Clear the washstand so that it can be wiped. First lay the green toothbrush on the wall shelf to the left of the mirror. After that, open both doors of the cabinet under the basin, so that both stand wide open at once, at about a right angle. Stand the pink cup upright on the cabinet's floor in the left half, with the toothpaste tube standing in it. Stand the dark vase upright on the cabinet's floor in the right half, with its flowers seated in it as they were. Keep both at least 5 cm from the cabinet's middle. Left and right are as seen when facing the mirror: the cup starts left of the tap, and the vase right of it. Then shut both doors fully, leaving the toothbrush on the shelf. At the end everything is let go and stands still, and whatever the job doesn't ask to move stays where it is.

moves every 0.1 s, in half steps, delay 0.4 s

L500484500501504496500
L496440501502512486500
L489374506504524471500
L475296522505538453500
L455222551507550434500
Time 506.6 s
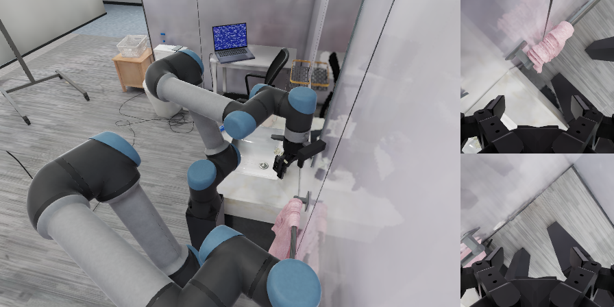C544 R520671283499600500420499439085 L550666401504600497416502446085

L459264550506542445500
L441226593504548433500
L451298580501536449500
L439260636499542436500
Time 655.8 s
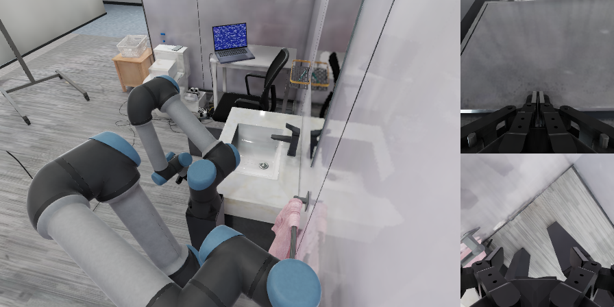C544 R520671283499600500420499439085 L462806494566573484523500597001

L509500505
L509498505
L509498505
L509498507
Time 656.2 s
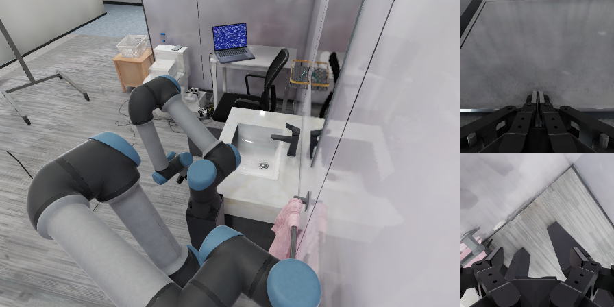C544 R520671283499600500420499439085 L464806495566573484523500597001

L509498507
L509498507
L509498507
L509498507
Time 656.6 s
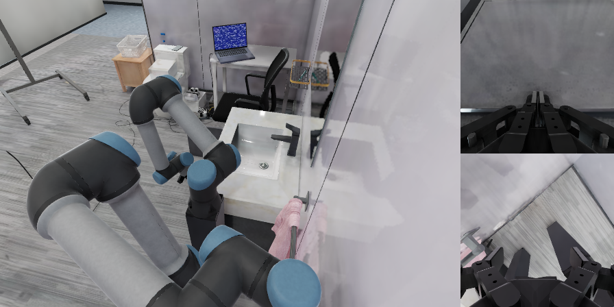C544 R520671283499600500420499439085 L465806495566573484523500597001

L507500505
L505500503
L504498501
L504498501
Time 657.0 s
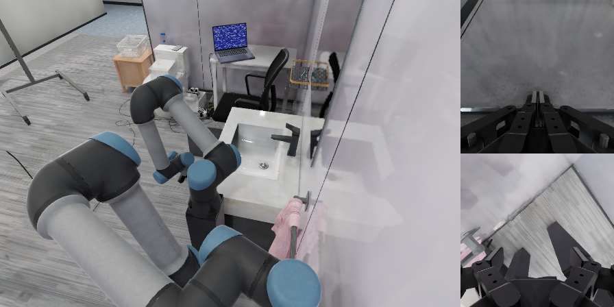C544 R520671283499600500420499439085 L465806496566573484523500597001

L504498501
L504498501
L504498501
L504498499
L504498499
L504498499
L504498499
L504498499
L504498499
L504498499
L496500513500500502499
L477500550499502508499
L451494608501502520499
L428478684503504532499
L421446764506502544499
L438448727505502538499
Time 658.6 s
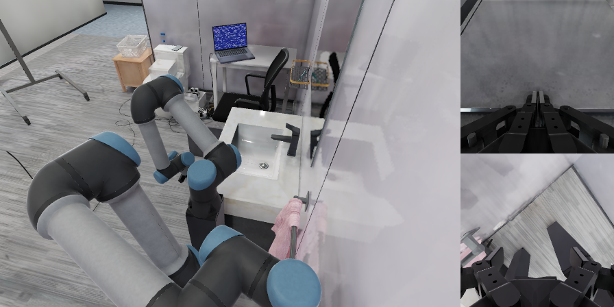C544 R520671283499600500420499439085 L465806498565574484523501597001

L460406779510500541499
L478418711508500529499
L508372762515498534499
L513394700514498524499
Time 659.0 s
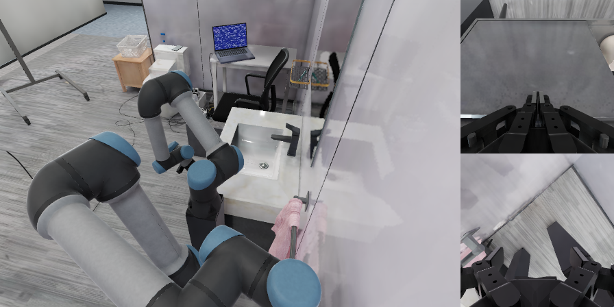C544 R520671283499600500420499439085 L457804519555582484524503597001

L546346746518498528499
L543374688515498520499
L576330719519496521499
L564364664516498516499
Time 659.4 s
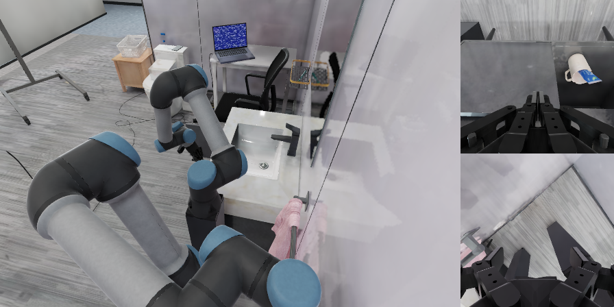C544 R520671283499600500420499439085 L456793547544589488523502597001

L591332679521496517499
L603324667520496515499
L585356629516496512499
L573378601513498508499
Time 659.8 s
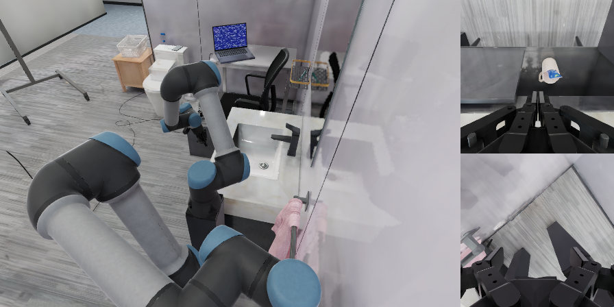C544 R520671283499600500420499439085 L463775574536593495522497598001

L548418564509498505499
L528448538507500503499
L513468522
L504480512
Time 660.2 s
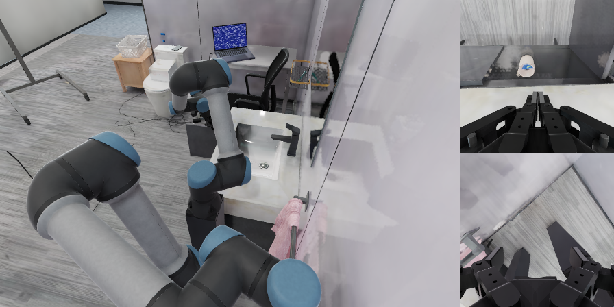C544 R520671283499600500420499439085 L473759590531595501521492597001

L499486508
L497490507
L497490505
L497492505
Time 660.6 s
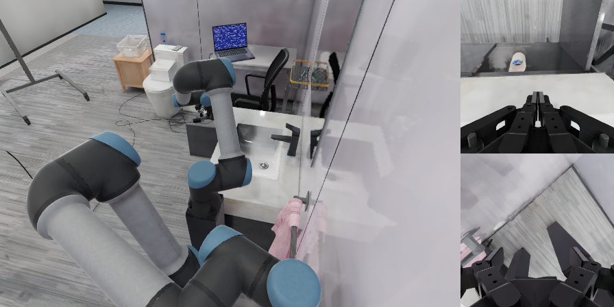C544 R520671283499600500420499439085 L477754594530595503521490597001

L497492505
L497492505
L497492505
L497492505
L497492505
L496494503
L498496502
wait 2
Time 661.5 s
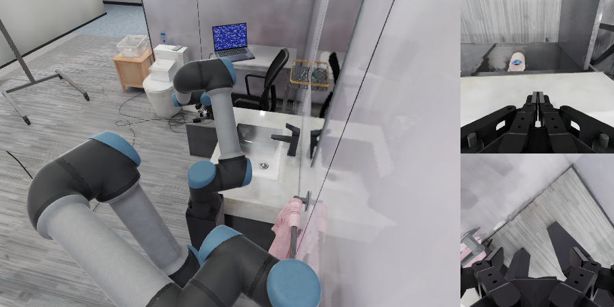C544 R520671283499600500420499439085 L477753594530595504521490597001

hold
L497506507500496500499
L494516531500490498499
L489532564500480498499
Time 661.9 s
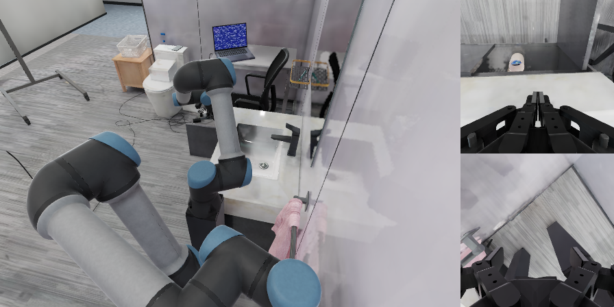C544 R520671283499600500420499439085 L477752594530595504521489597001

L483554606499470496499
L478578643499458492499
L476602671499448490499
L475624690496440486499
L476646697496434484499
L480662695495430480499
